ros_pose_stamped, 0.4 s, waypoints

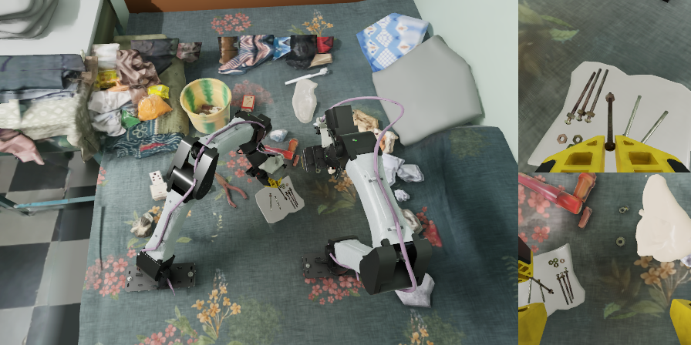R 256 -233 203, 40 4 -92, 10 -99 1, 84. L 256 -100 59, -58 -50 -65, -66 75 2, 6. Camera -169 -22 981, 45 -3 -89, -7 -100 -1
right_pose: {position: {x: 0.2560, y: -0.2331, z: 0.2029}, orientation: {x: -0.977, y: -0.051, z: -0.205, w: 0.008}}
right_gripper: {position: 0.0837}
left_pose: {position: {x: 0.2563, y: -0.0998, z: 0.0593}, orientation: {x: 0.326, y: -0.846, z: 0.142, w: 0.397}}
left_gripper: {position: 0.0063}

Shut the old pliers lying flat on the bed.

right_pose: {position: {x: 0.2559, y: -0.2331, z: 0.2028}, orientation: {x: -0.977, y: -0.050, z: -0.205, w: 0.008}}
right_gripper: {position: 0.0842}
left_pose: {position: {x: 0.2620, y: -0.0965, z: 0.0378}, orientation: {x: 0.325, y: -0.847, z: 0.143, w: 0.395}}
left_gripper: {position: 0.0027}
